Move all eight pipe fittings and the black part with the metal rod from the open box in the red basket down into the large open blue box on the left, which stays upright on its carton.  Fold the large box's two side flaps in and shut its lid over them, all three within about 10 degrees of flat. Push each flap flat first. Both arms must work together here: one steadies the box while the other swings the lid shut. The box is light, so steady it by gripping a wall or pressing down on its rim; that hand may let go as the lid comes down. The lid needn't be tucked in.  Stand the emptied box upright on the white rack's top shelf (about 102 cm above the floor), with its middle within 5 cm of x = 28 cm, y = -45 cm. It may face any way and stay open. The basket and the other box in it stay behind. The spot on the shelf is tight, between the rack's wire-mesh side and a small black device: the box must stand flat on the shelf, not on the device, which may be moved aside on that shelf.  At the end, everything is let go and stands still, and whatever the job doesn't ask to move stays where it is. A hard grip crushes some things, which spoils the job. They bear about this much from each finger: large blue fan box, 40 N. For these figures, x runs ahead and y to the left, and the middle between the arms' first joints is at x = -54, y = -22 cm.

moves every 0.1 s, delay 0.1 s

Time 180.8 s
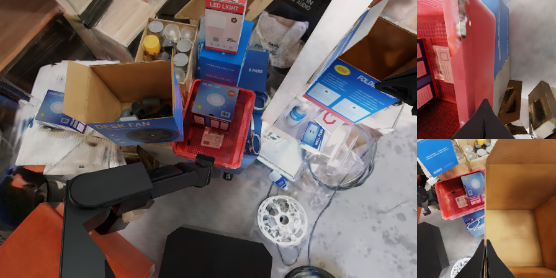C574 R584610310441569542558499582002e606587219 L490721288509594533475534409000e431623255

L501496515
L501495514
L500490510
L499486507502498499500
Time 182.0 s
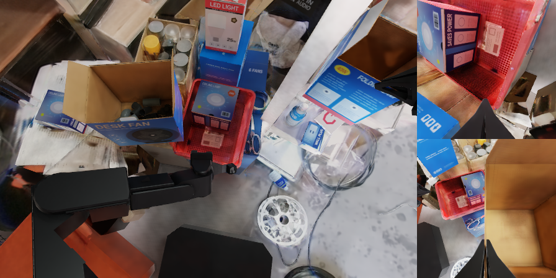C574 R584610310441569542558499582002e606587219 L487688290496581559500559419000e420613254

L493440527517481501500
L495442530517482501500
L499449527515485500500e520467507
L496457524513487500500e520464506
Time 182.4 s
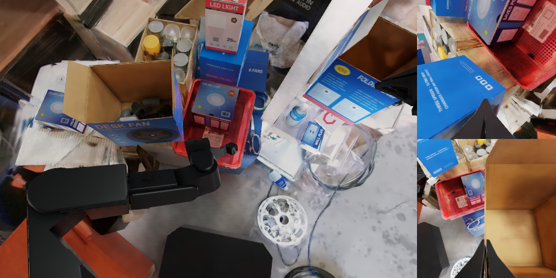C574 R584610310441569542558499582002e606587219 L483666301474564572522576439000e423605255

L493468518509492503500
L495481511505495502500
L497490506503497501500e508485501
L501490505e507486501
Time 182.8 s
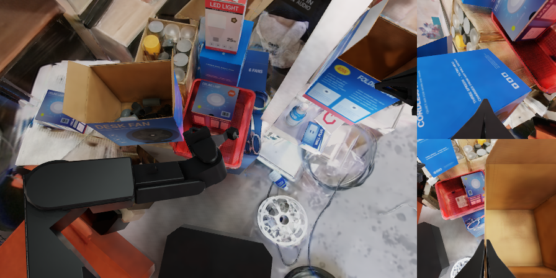C574 R584610310441569542558499582002e606587219 L480660304466558574524581447000e427599257

L501490503
L499492503
L499492503
L499493503
